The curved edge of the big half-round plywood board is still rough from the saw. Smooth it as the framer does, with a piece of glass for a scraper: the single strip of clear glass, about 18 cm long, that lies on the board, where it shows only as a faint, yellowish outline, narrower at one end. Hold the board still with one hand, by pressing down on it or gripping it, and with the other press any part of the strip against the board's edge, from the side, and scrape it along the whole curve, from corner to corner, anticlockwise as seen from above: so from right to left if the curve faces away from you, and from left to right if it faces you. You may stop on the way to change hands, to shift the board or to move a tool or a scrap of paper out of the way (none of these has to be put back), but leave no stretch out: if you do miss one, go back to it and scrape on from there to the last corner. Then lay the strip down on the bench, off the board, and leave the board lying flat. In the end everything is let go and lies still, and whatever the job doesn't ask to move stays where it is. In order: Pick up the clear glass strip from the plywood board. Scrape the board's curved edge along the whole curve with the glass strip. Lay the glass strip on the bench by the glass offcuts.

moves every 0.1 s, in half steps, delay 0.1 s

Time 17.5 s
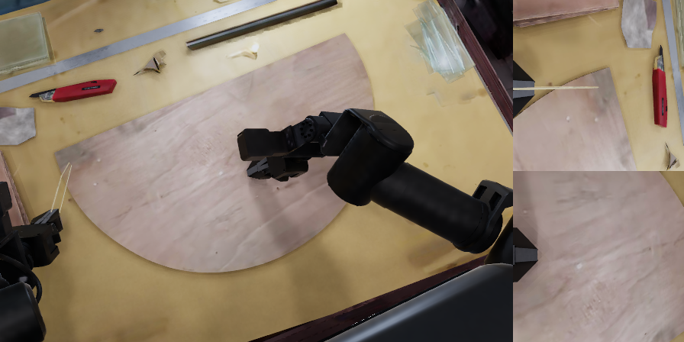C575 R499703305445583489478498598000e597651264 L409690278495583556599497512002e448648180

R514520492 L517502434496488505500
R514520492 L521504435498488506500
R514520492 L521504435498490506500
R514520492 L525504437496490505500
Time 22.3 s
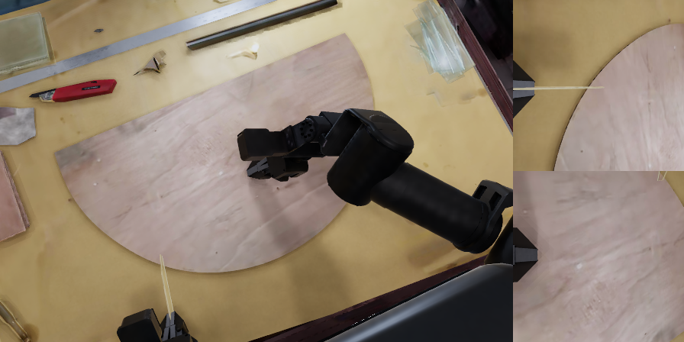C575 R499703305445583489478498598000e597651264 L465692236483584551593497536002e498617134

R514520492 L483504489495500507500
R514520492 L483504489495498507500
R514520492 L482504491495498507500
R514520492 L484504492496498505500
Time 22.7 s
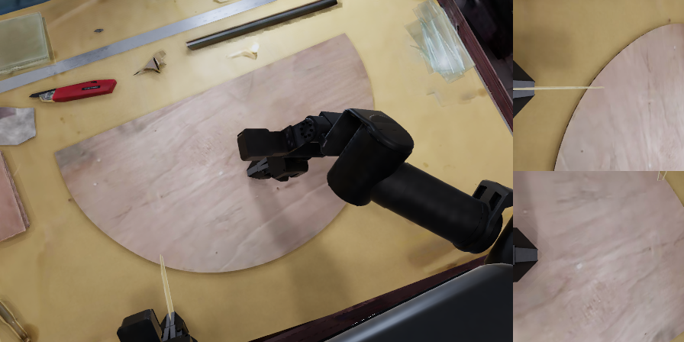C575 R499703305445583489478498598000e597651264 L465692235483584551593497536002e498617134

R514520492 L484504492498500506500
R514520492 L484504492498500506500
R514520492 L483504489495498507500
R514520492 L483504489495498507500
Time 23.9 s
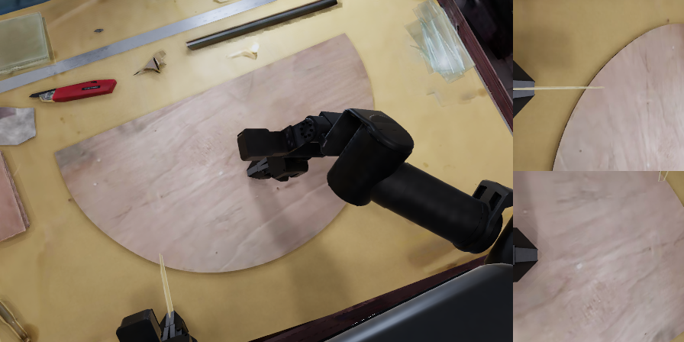C575 R499703305445583489478498598000e597651264 L465692236483584551593497536002e498617134

R514520492 L485504490495500507500
R514520492 L484502492495498507500
R514520492 L484502492496498505500
R514520492 L484504492498498506500
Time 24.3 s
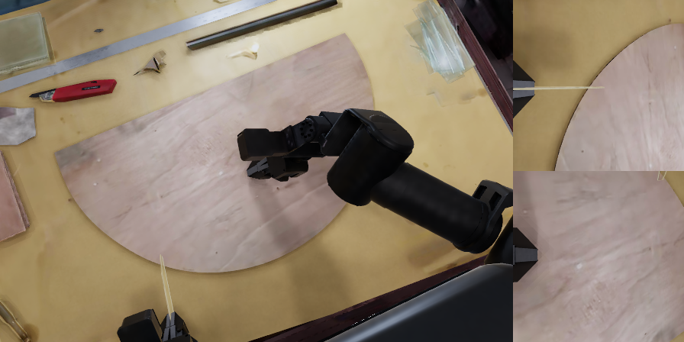C575 R499703305445583489478498598000e597651264 L465692235483585551593497536002e498617134

R514520492 L482504491498500506500
R514520492 L483504489495500507500
R514520492 L483504489495498507500
R514520492 L484502492498498506500
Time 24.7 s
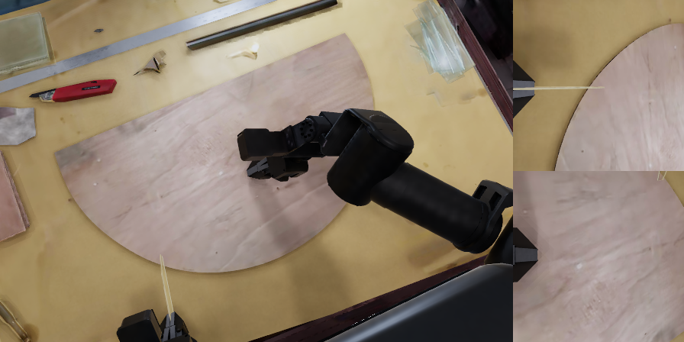C575 R499703305445583489478498598000e597651264 L465692235483585551593497536002e498617134

R514520492 L484504492498498506500
R514520492 L485506490495500507500
R514520492 L485504490495500507500
R514520492 L484502492496500505500
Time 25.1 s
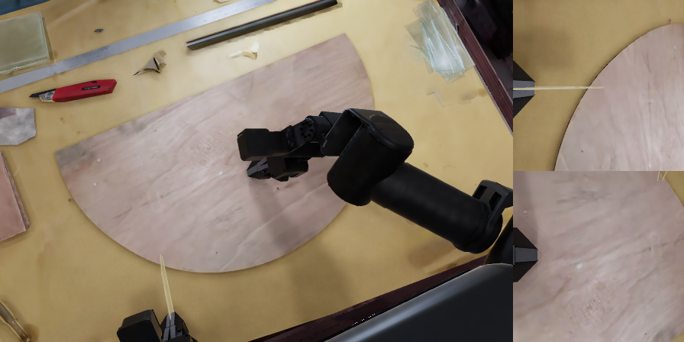C575 R499703305445583489478498598000e597651264 L465692235483584551593497536002e498617134

R514520492 L481502493496498505500
R514520492 L481502493497498507500
R514520492 L481504493497498507500
R514520492 L485506490496500505500
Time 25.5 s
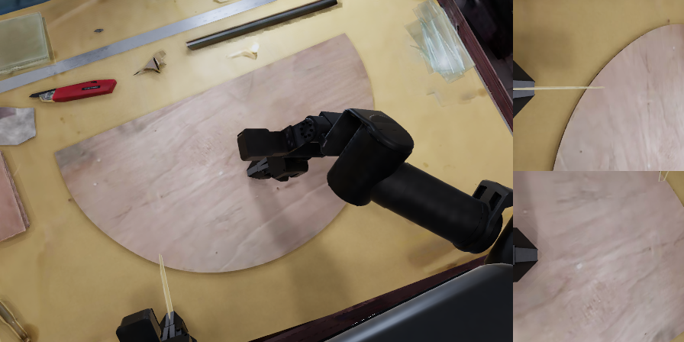C575 R499703305445583489478498598000e597651264 L465692236483584551593497536002e498617134

R514520492 L485504490496500505500
R514520492 L482502491497498507500
R514520492 L484502492497498507500
R514520492 L485504490496500505500
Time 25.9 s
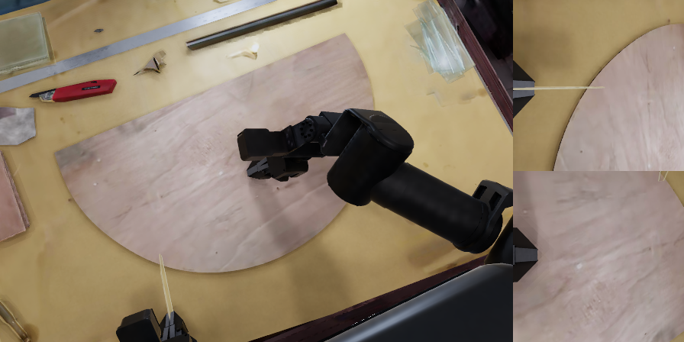C575 R499703305445583489478498598000e597651264 L465692236483584551593497536002e498617134

R514520492 L485504490496500505500
R514520492 L482504491497498507500
R514520492 L481504493497498507500
R514520492 L485504490496500505500
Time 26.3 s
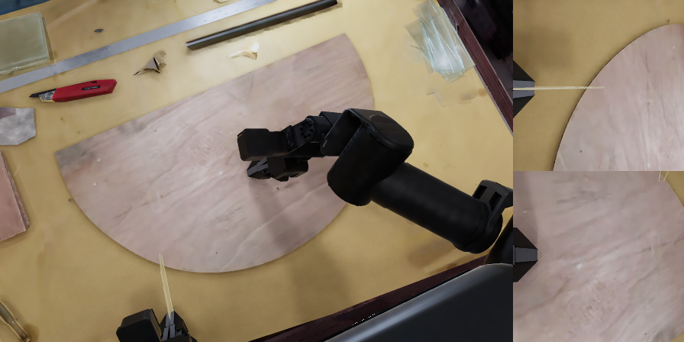C575 R499703305445583489478498598000e597651264 L465692236483584551593497536002e498617134

R514520492 L485504490496500505500
R514520492 L482502491497498507500
R514520492 L481502493497498507500
R514520492 L484504492496500505500
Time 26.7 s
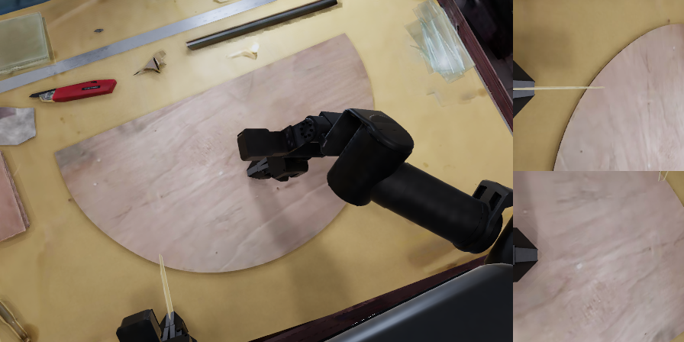C575 R499703305445583489478498598000e597651264 L465692236483584551593497536002e498617134

R514520492 L485504490496500505500
R514520492 L484502492497498507500
R514520492 L484502492497498507500
R514520492 L485504490496500505500
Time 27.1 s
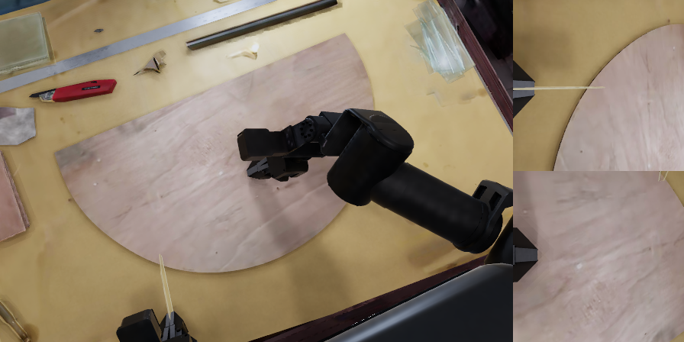C575 R499703305445583489478498598000e597651264 L465692236483584551593497536002e498617134

R514520492 L482504491496500505500
R514520492 L482504491497498507500
R514520492 L483502493497498507500
R514520492 L485504490496500505500
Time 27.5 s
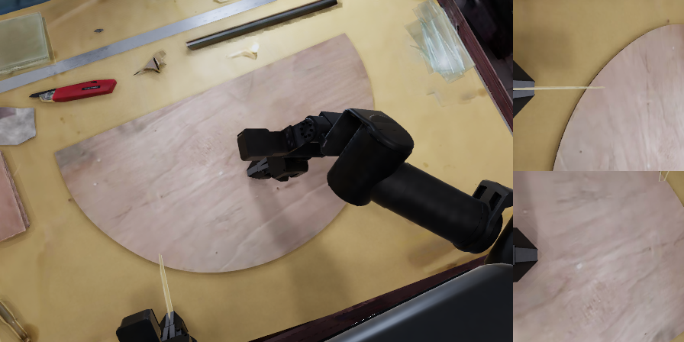C575 R499703305445583489478498598000e597651264 L465692236483584551593497536002e498617134

R514520492 L484504492496500505500
R514520492 L481502493497498507500
R514520492 L484502492497498507500
R514520492 L484504492496500505500
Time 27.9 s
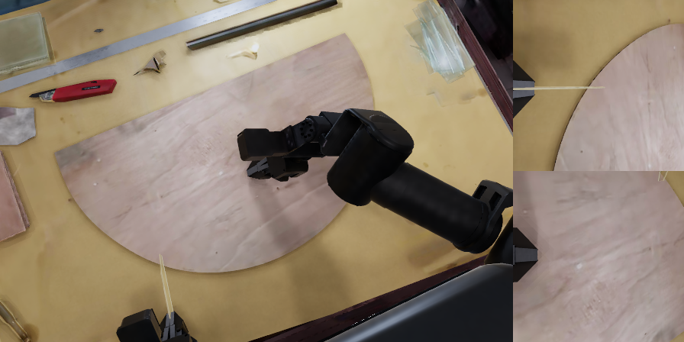C575 R499703305445583489478498598000e597651264 L465692236483584551593497536002e498617134

R514520492 L483504489496500505500
R514520492 L481502493497498507500
R514520492 L484502492497498507500
R514520492 L485504490496500505500
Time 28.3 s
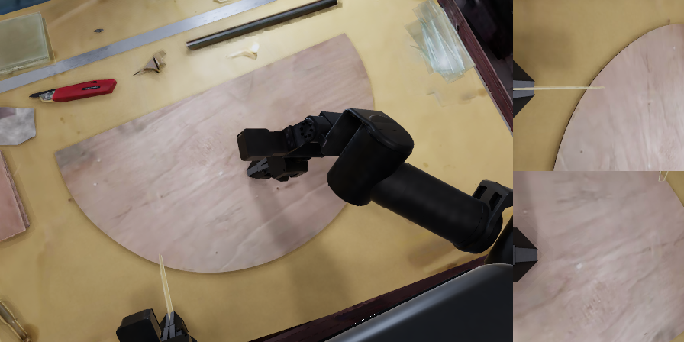C575 R499703305445583489478498598000e597651264 L465692236483584551593497536002e498617134

R514520492 L485504490496500505500
R514520492 L482504491497498507500
R514520492 L481502493497498507500
R514520492 L485504490496498505500
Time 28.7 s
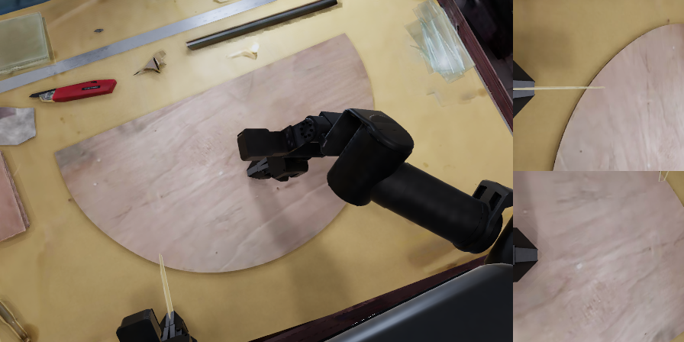C575 R499703305445583489478498598000e597651264 L465692236483584551593497536002e498617134

R514520492 L485504490496500505500
R514520492 L484502492498500506500
R514520492 L481502493497498507500
R514520492 L482504491495498507500
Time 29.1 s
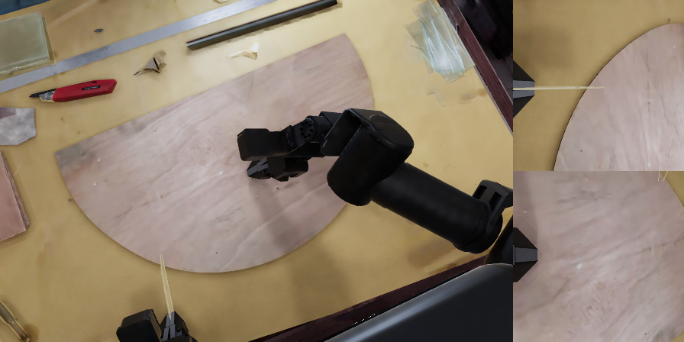C575 R499703305445583489478498598000e597651264 L465692236483584551593497536002e498617134

R514520492 L485504490496500505500
R514520492 L483502493498500506500
R514520492 L484502492497498507500
R514520492 L484504492495498507500
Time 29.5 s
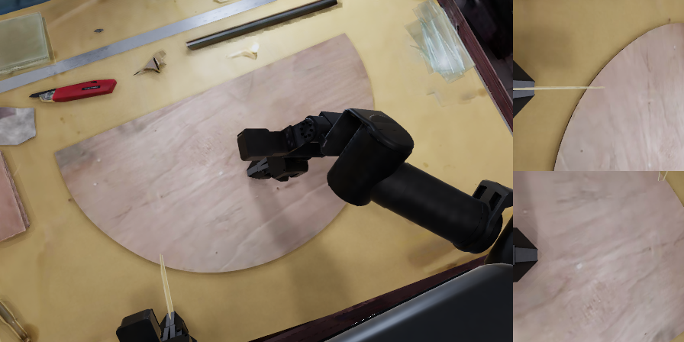C575 R499703305445583489478498598000e597651264 L465692236483584551593497536002e498617134

R514520492 L485504490496500505500
R514520492 L481502493498500506500
R514520492 L482502491497498507500
R514520492 L485504490495498507500
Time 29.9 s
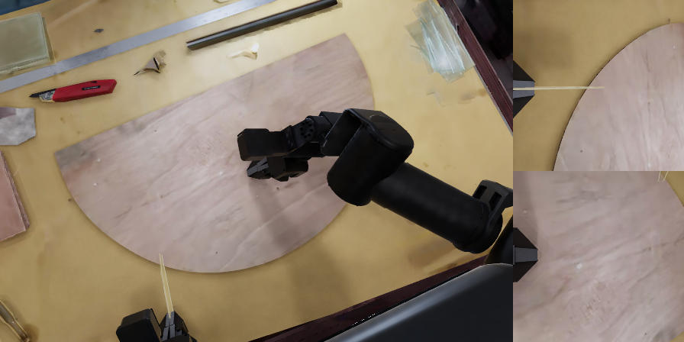C575 R499703305445583489478498598000e597651264 L465692236483584551593497536002e498617134

R514520492 L485504490496498505500
R514520492 L484502492498500506500
R514520492 L483502493498500506500
R514520492 L483504489495498507500
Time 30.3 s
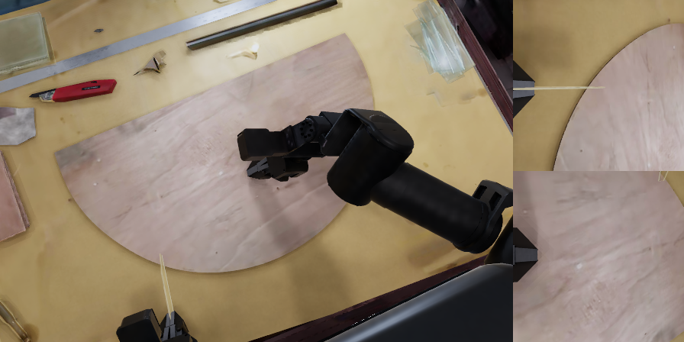C575 R499703305445583489478498598000e597651264 L465692236484584551593497536002e498617134

R514520492 L483504489495498507500
R514520492 L483502493498498506500
R514520492 L483502493498500506500
R514520492 L484504492498500506500
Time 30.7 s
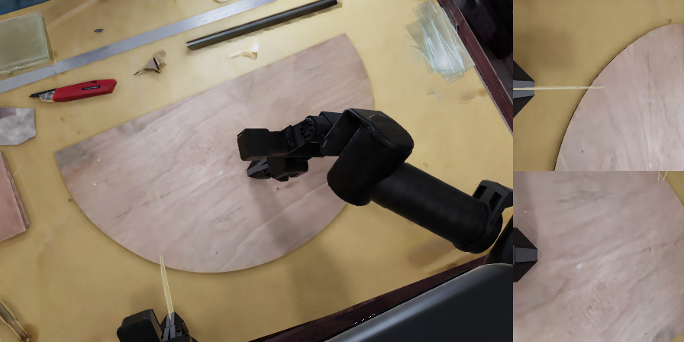C575 R499703305445583489478498598000e597651264 L465692235484584551593497536002e498617134

R514520492 L482504491497498507500
R514520492 L483504489495498507500
R514520492 L485504490496500505500
R514520492 L484502492496500505500
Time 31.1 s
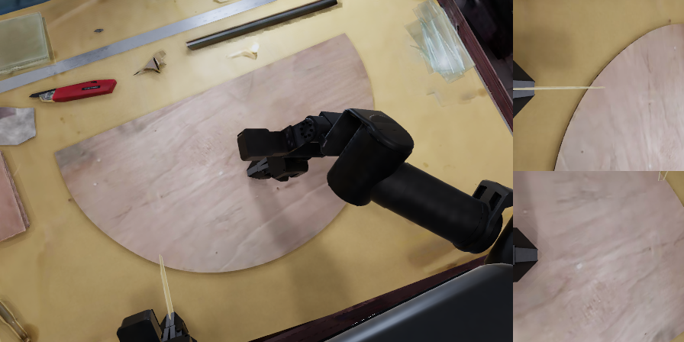C575 R499703305445583489478498598000e597651264 L465692235483584551593497536002e498617134

R514520492 L481502493497498507500
R514520492 L483502493497498507500
R514520492 L484504492496500505500
R514520492 L485504490496500505500
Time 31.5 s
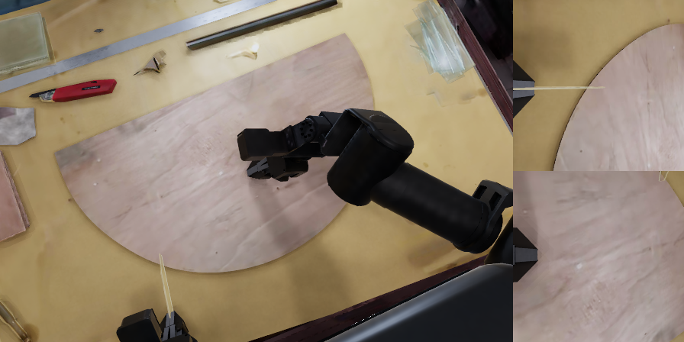C575 R499703305445583489478498598000e597651264 L465692235484585551593497536002e498617134

R514520492 L481502493497498507500
R514520492 L483502493497498507500
R514520492 L484504492498498506500
R514520492 L482504491498500506500
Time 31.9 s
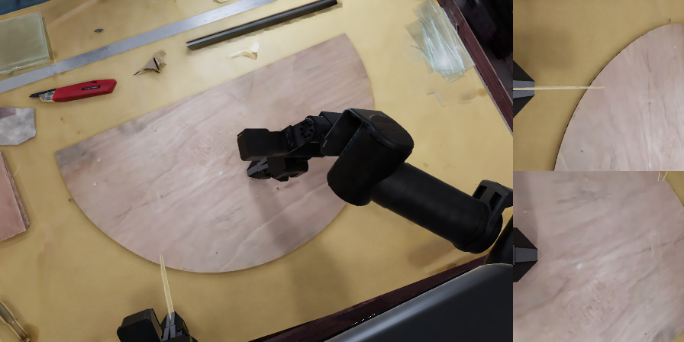C575 R499703305445583489478498598000e597651264 L465692236483584551593497536002e498617134

R514520492 L483504489495500507500
R514520492 L485504490495498507500
R514520492 L484502492496498505500
R514520492 L483502493498498506500
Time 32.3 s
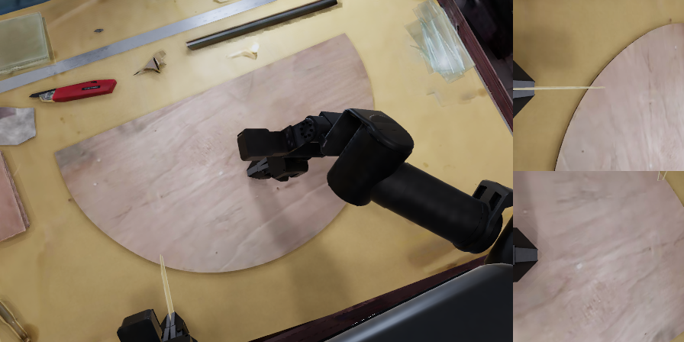C575 R499703305445583489478498598000e597651264 L465692235484585551593497536002e498617134

R514520492 L481502493497500507500
R514520492 L483504489495500507500
R514520492 L485504490495498507500
R514520492 L484502492498498506500
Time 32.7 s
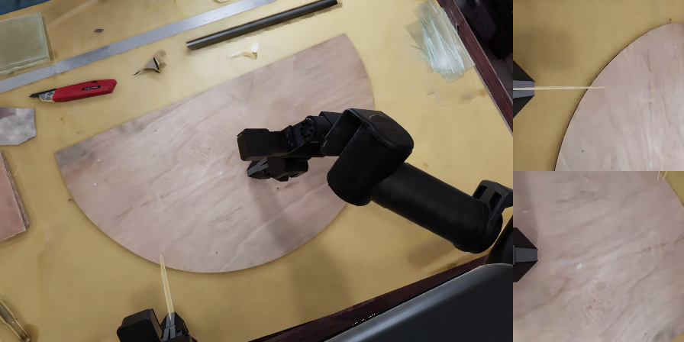C575 R499703305445583489478498598000e597651264 L465692235483585551593497536002e498617134

R514520492 L483502493498498506500
R514520492 L483504489495498507500
R514520492 L483504489495500507500
R514520492 L483502493498500506500
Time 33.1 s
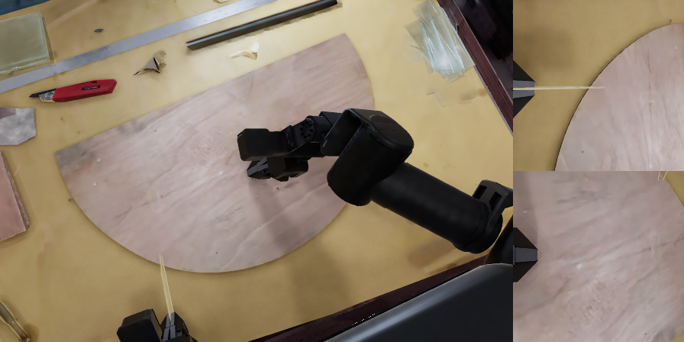C575 R499703305445583489478498598000e597651264 L465692235483585550593497536002e498617134

R514520492 L483502493498500506500
R514520492 L482504491497498507500
R514520492 L482504491497498507500
R514520492 L485504490496498505500
